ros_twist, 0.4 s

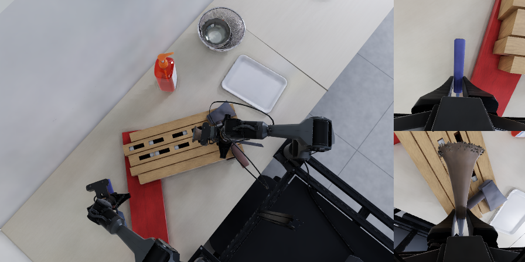R 256 -129 168, 8 2 -100, 52 -85 3, 25. L 436 330 91, 16 -7 -99, -48 -88 -2, 20. Camera 201 88 1340, 13 -15 -98, -76 -65 0

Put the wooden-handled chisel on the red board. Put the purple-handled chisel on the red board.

right_twist: {linear: {x: -0.030, y: 0.143, z: -0.009}, angular: {x: -0.01, y: -0.03, z: 0.18}}
right_gripper: {position: 0.000}
left_twist: {linear: {x: -0.040, y: 0.100, z: -0.044}, angular: {x: -0.01, y: 0.01, z: -0.01}}
left_gripper: {position: 0.000}
